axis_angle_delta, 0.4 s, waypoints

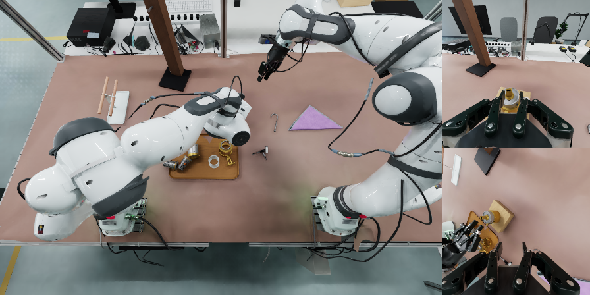R 585 -190 222, -25 32 -91, 54 -74 -41, 50. L 489 -2 165, 83 12 -55, 15 -99 1, 38. Camera -53 17 935, 35 1 -94, -1 -100 -1

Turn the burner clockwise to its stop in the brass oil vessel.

right position: 0.0 0.0 0.0; rotation: 0.73 0.36 -0.57 0.3; gripper: 5.0
left position: 0.1 1.4 1.6; rotation: -0.13 0.99 0.06 20.0; gripper: 3.8
